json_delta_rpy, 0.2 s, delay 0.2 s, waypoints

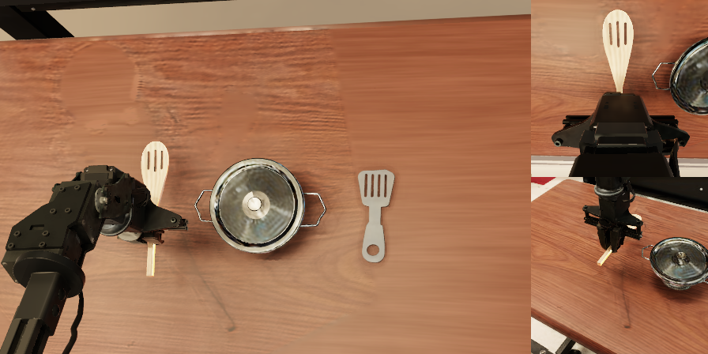R 255 15 62, 0 1 -100, 0 -100 -1, 7. Camera 150 -249 724, 23 20 -95, 3 -98 -20

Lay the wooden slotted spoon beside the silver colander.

{"arm": {"position": {"x": -6.2, "y": 5.8, "z": -42.0}, "rotation": {"roll": 0.2, "pitch": -0.3, "yaw": -0.3}, "grip": 0.00}}
